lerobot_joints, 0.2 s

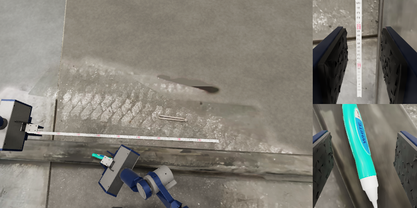R joints -72 121 67 -35 4 31 -38, 388 206 135, 30 57 -77, 88 -47 0, 42. L joints -151 -46 -9 77 111 71 57, 480 465 215, 8 1 -100, -100 1 -8, 23. Camera 343 -1 910, 35 1 -94, 2 -100 0
{"right_j1.pos": -72.0, "right_j2.pos": 121.1, "right_j3.pos": 67.2, "right_j4.pos": -34.6, "right_j5.pos": 3.9, "right_j6.pos": 30.9, "right_j7.pos": -37.7, "right_grip.pos": 49, "left_j1.pos": -150.9, "left_j2.pos": -45.9, "left_j3.pos": -9.1, "left_j4.pos": 76.5, "left_j5.pos": 110.6, "left_j6.pos": 70.7, "left_j7.pos": 56.9, "left_grip.pos": 26}

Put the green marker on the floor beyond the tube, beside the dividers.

{"right_j1.pos": -69.7, "right_j2.pos": 121.9, "right_j3.pos": 70.3, "right_j4.pos": -27.3, "right_j5.pos": 4.9, "right_j6.pos": 25.4, "right_j7.pos": -40.4, "right_grip.pos": 46, "left_j1.pos": -150.9, "left_j2.pos": -45.9, "left_j3.pos": -9.1, "left_j4.pos": 76.5, "left_j5.pos": 110.6, "left_j6.pos": 70.7, "left_j7.pos": 56.9, "left_grip.pos": 26}
